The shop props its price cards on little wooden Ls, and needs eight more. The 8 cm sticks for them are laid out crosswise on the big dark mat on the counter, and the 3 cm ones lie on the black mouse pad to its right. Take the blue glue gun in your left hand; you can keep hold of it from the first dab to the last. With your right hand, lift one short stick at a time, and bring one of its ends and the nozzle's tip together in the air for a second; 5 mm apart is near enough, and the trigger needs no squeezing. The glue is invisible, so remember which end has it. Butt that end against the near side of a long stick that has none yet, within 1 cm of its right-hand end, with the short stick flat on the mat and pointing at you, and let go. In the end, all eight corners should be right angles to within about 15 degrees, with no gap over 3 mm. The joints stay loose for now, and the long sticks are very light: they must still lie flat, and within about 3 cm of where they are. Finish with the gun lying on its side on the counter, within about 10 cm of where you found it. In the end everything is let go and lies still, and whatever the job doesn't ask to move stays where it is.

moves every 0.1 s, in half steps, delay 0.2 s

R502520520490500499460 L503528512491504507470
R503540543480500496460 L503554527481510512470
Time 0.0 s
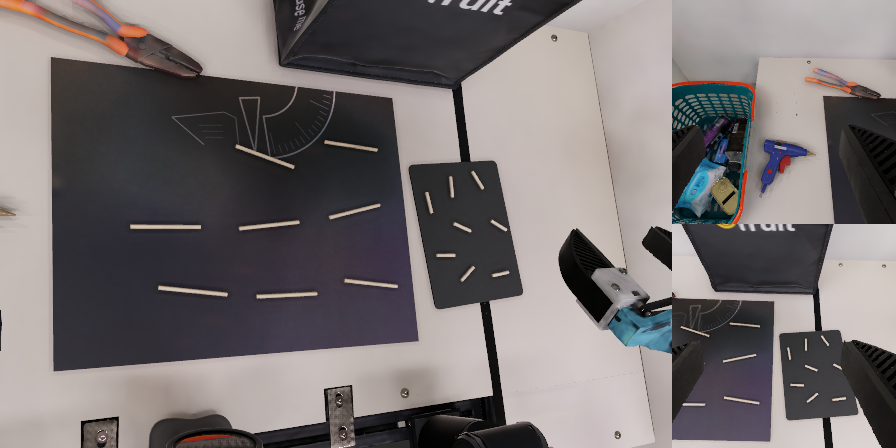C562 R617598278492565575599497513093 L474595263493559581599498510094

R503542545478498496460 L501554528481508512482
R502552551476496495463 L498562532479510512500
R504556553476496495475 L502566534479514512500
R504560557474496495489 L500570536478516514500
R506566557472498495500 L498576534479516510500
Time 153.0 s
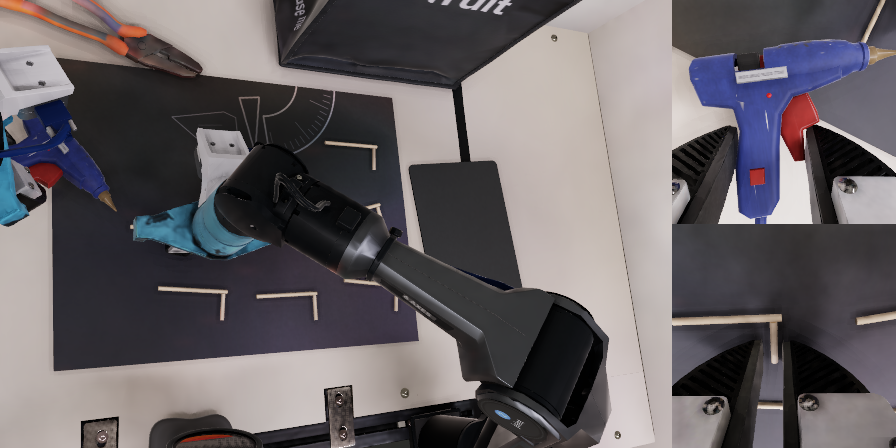C562 R539678282501600498600500510012 L493667295540592503551481416045

R539438496508500503517 L463504472507464507490
R563438499514500502500 L462500482509462507490
R581448499516500498500 L465498486511464507490
R558466504514500498500 L475498493509476505490
R558470506516500500500 L475498493508476505490
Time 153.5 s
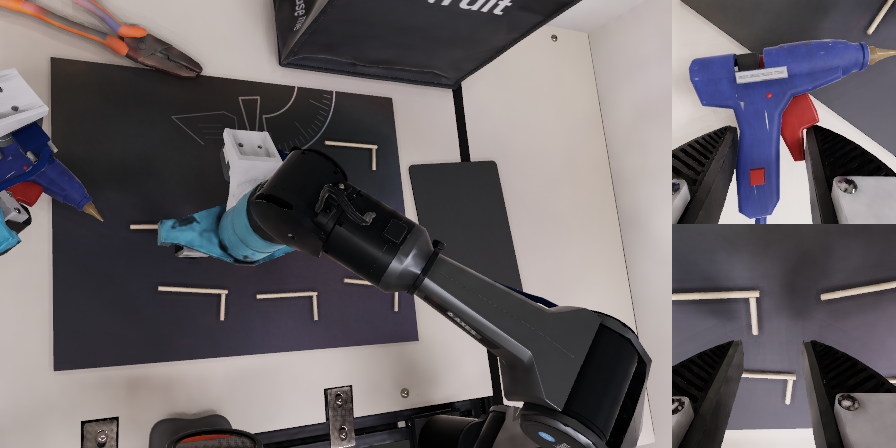C562 R548668280501600501600499510039 L488668288535593512567484427045

R562466507520500504500 L471498491508474505490
R576462506522500504500 L467500486509468505490
R553470510518500504500 L475498493508476505490
R553470510520500504500 L473498493507476507490
R561466509520500504500 L471498493509474507490
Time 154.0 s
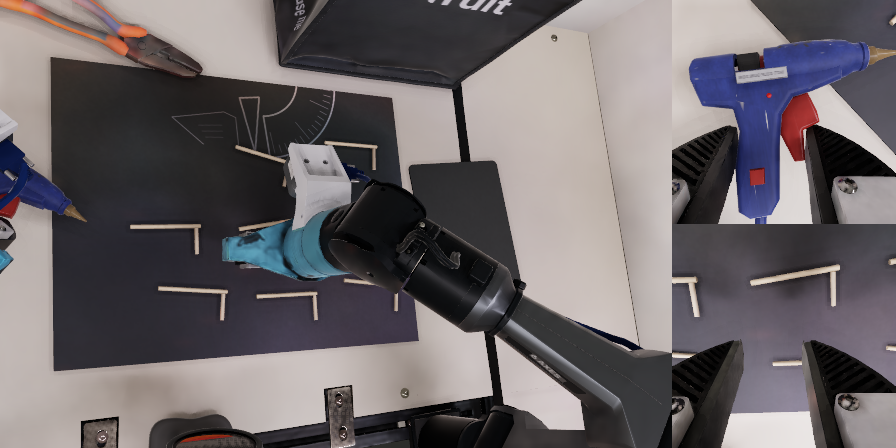C562 R561662279501599510599498510039 L484669284530593519578487439045

R576460506524500505500 L463500486509470507490
R555470508518500502500 L471500493507478507490
R555470508520500502500 L471500493507476507490
R562468507520498502500 L467500490509474507490
R576462506524498505500 L463502486509470509490
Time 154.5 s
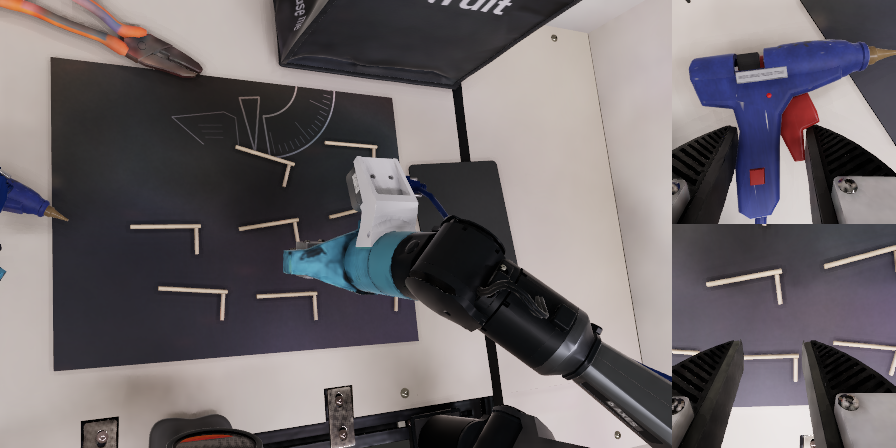C562 R572656279499598520600499510039 L480669280524594526587491451045

R555470508518498504500 L471500493509478507490
R555470508518498502500 L472510495507480507490
R562468507520498502500 L472518497507480507490
R576462504524498503500 L472526495509478507490
R556472506518498500500 L478516500507484507490
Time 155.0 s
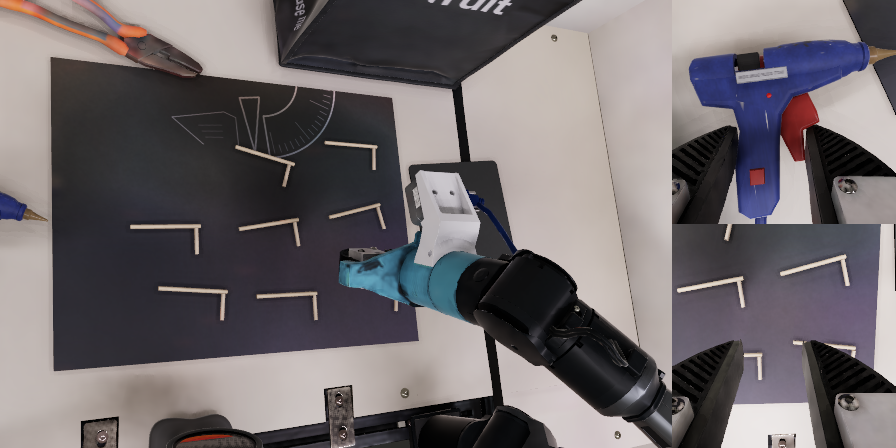C562 R585650279497595530600500509039 L476672276517594531593495464045

R556472506518496500500 L483514506508490505490
R566468505518496500500 L489512513508494503490
R580464501522496500500 L489518513508496503490
R558472502516498500500 L491514511506498503490
R556474500516498500500 L491512507
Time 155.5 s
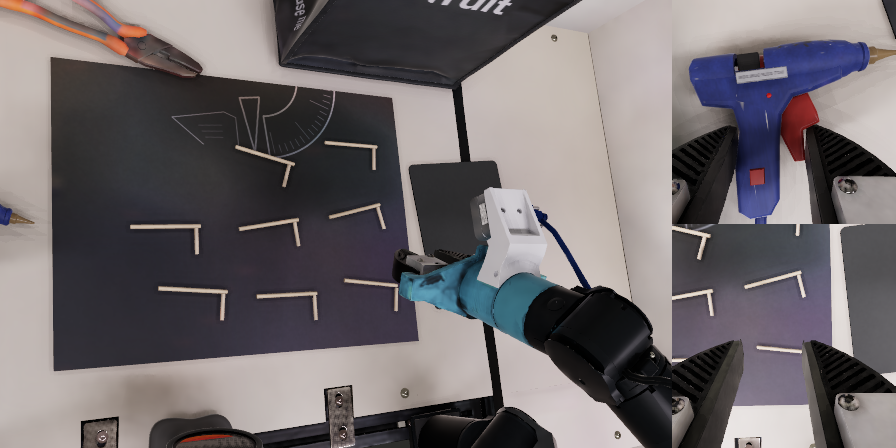C562 R599643279495591542600501509039 L474676275513593534595497470045

R563472499518498500500 L493512507
R575466496520498502500 L493514507
R551474498516496502500 L493510507
R548472499516494502500 L493506507
R554468502520494502500 L493506505
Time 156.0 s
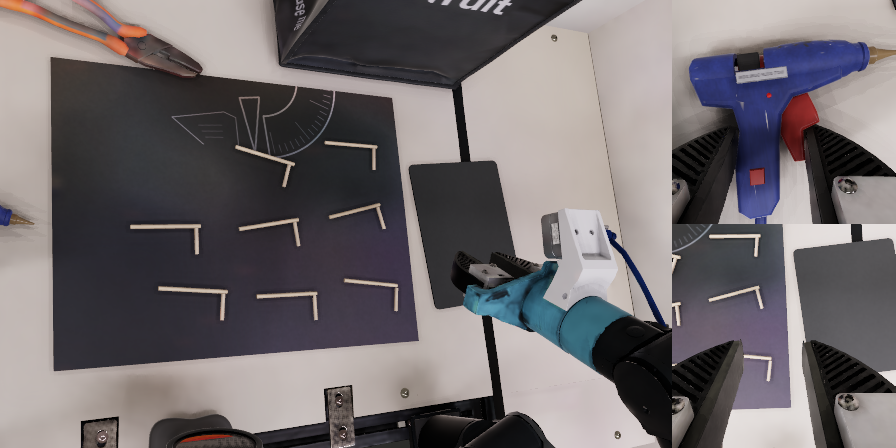C562 R613637278496586550600500508039 L474678276513593535595497470045

R564464503522494502500 L493506505
R556464504522494500500 L494506503
R552464504522492500500 L494506503
R530476501514492500500 L494506503500498502520
R510482503510492497500 L494504501500498502520
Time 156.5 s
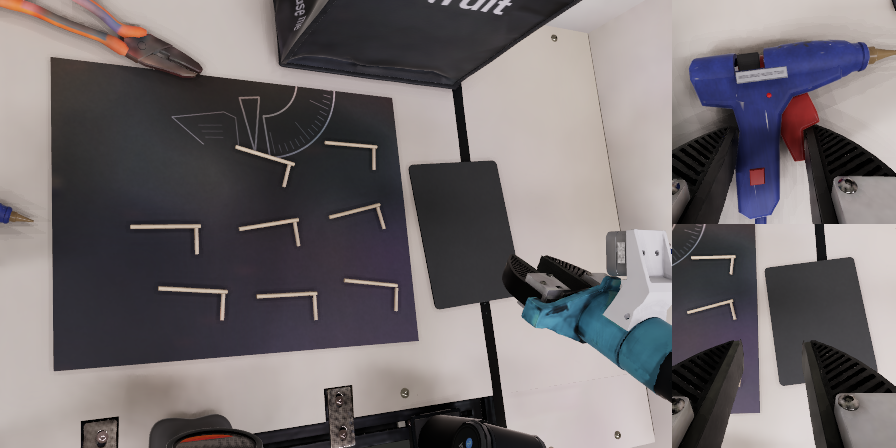C562 R626632277494581559600502507039 L474678276513592536596498471045

R495486506508494499500 L496504500498500502517
R500490504
R500490504 L500502496
R500492504
R500494502
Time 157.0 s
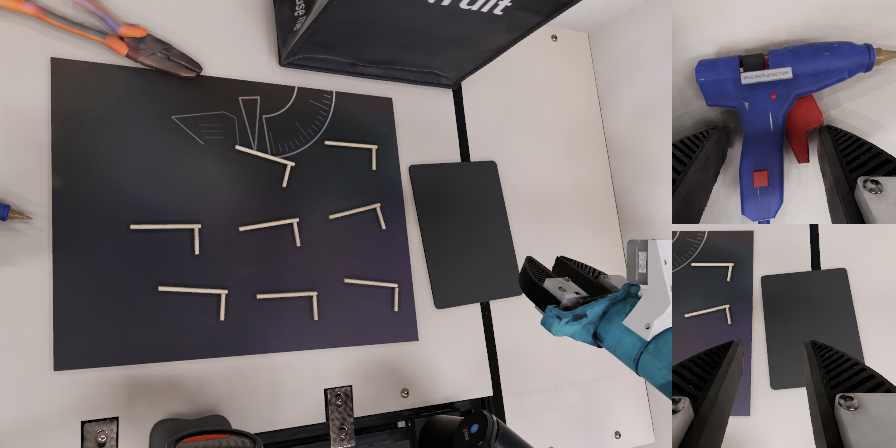C562 R627630277492579561599502511039 L473678277512592536596499472063

R500496502 L499480490
L496458481
L497432475
L498410478
L500408480
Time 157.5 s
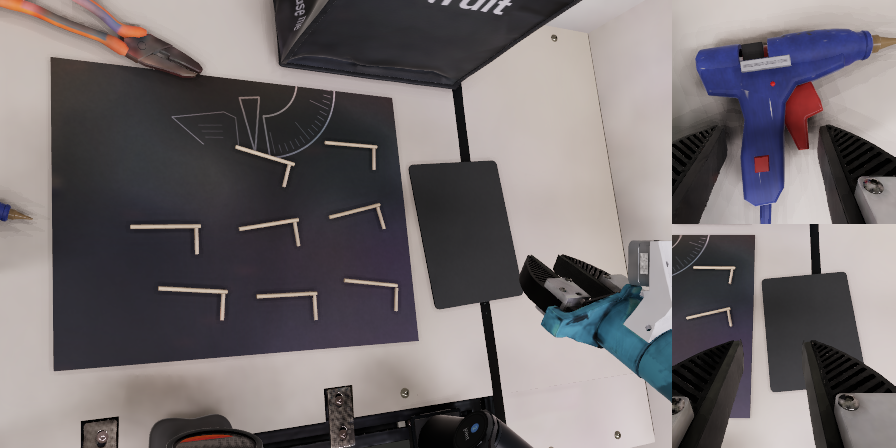C562 R627630278492578562599501512039 L472675274512593534595499470063

L502408480
L506412481
L506418485
L508432487
L507444489
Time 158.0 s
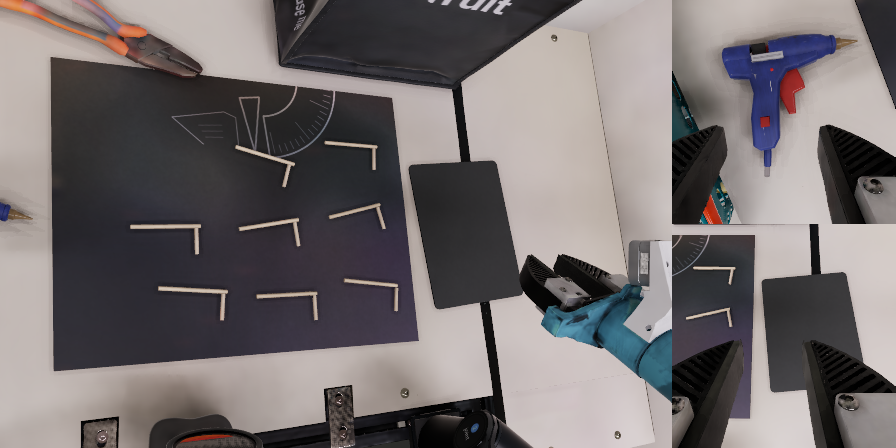C562 R627630278492578562599501512039 L472659270512593533595499470063

L505450491
L505456494
L504460496506498499500
L504464498506498499500
L504466498
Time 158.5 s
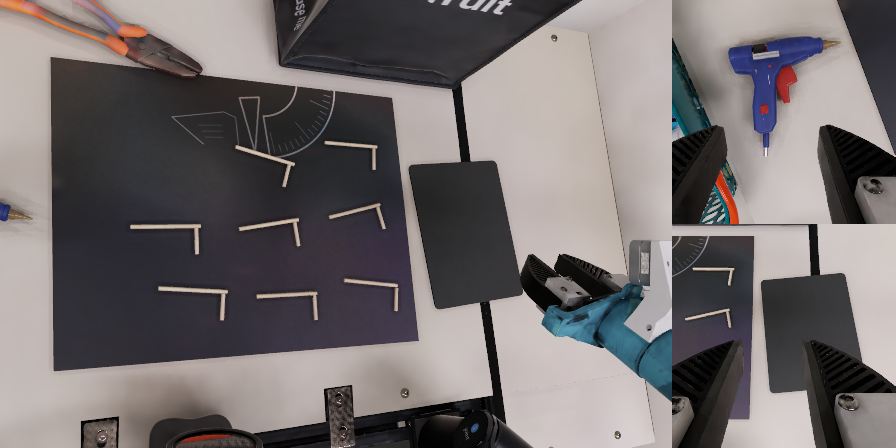C562 R627630278492578563599501512039 L473652268512594533595498470063

L504466498
L504466498
L502470498
L502476500
L502482500
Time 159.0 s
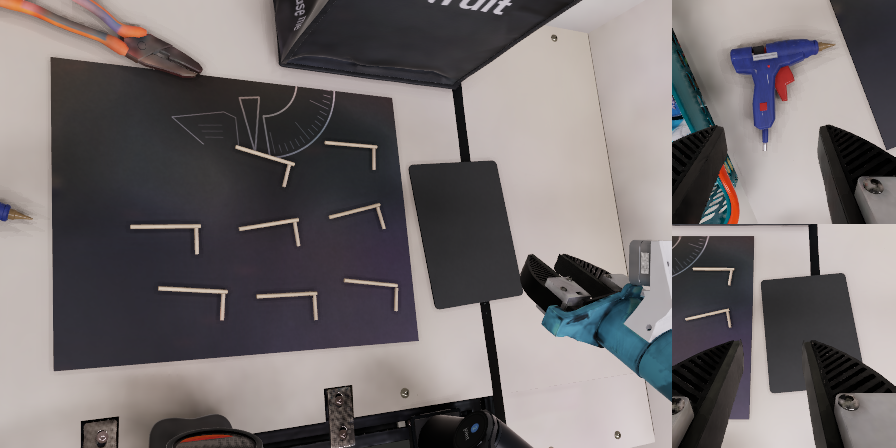C562 R627630278492578563599501512039 L473648267512593533596498470063

L502484502
L502484502
L502484502
L502486502
L502492502
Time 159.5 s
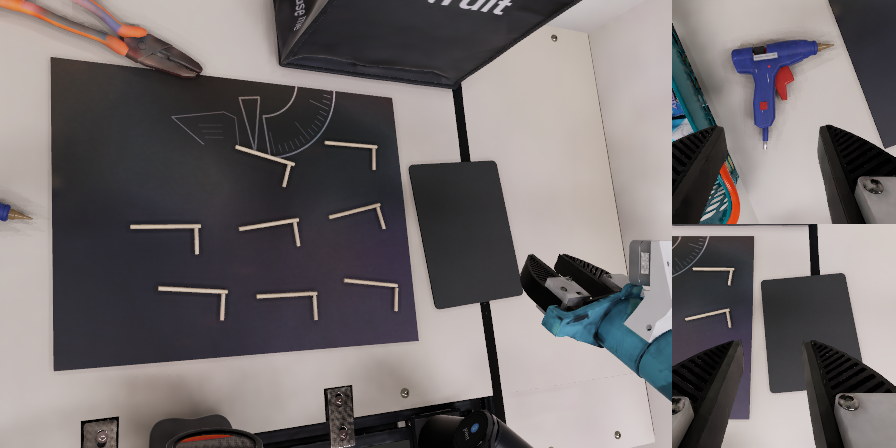C562 R627630278492578563599501512039 L473647267512593534596499471063

L502496502
hold
hold
hold
hold
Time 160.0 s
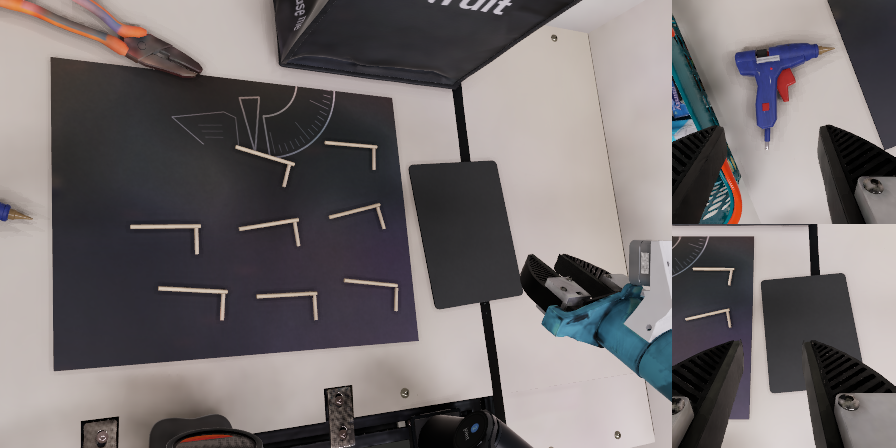C562 R627630278492578563599501512039 L473646267512593535596499471063

hold
hold
hold
hold
hold
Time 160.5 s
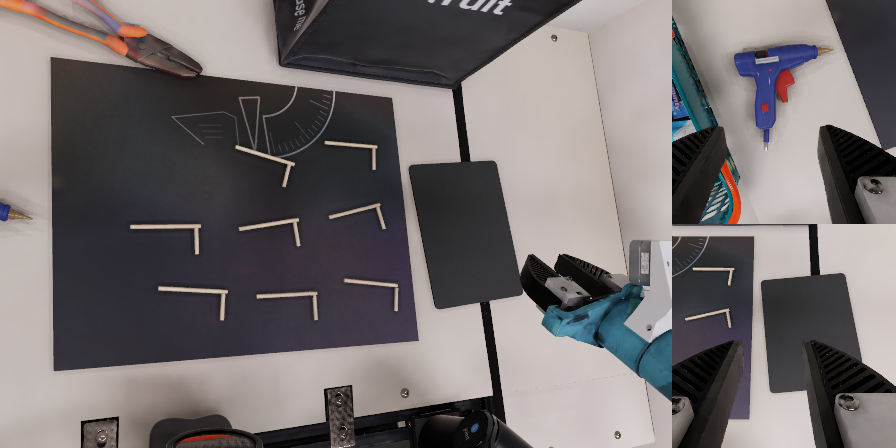C562 R627630278492578563599501512039 L473646267512593535596499471063

hold
hold
hold
hold
hold
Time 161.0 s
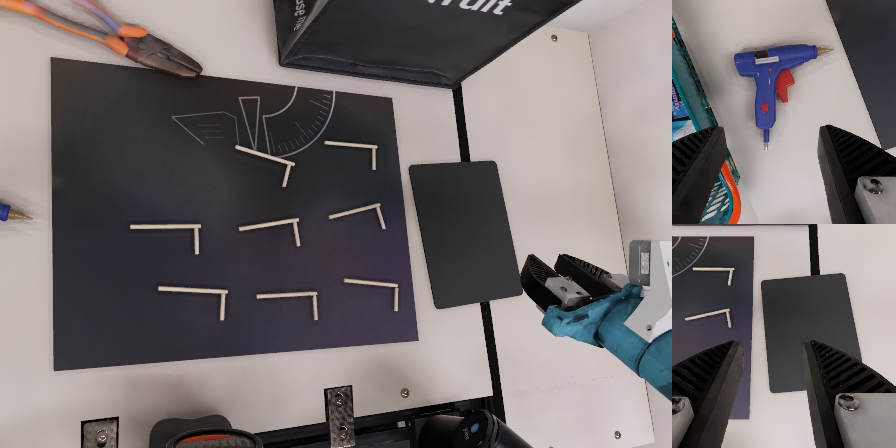C562 R627630278492578563599501512039 L473646267512593535596499471063

done
